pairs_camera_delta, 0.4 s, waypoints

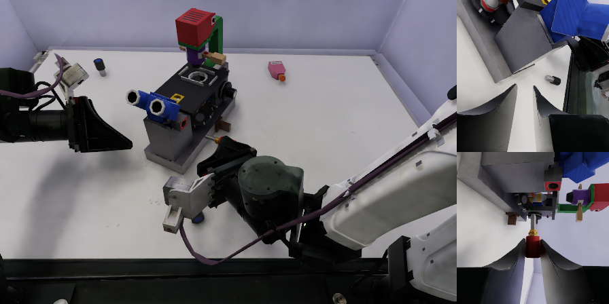R -9 -10 495, -55 -53 64, 4 -79 -61, 21. L -210 -23 533, 94 -8 34, 35 9 -93, 23. Camera 483, 3 -65 -76

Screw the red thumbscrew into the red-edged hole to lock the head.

R: position x=-24 y=-17 z=-17 rotation rx=+8.3 ry=-0.9 rz=-0.3 grip=-21 | L: position x=+0 y=+0 z=+0 rotation rx=+0.0 ry=-0.1 rz=+0.0 grip=+1
